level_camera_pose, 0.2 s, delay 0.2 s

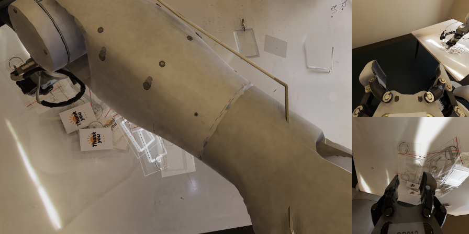R 33 661 187, -3 100 1, 77 2 64, 56. L -435 402 30, 34 26 90, 94 -1 -35, 126. Camera 708, 34 92 20, 94 -35 0
R508665297497600501577502564056 L391600258534526590594499465126

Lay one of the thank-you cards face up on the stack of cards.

R518662285499600500535500594040
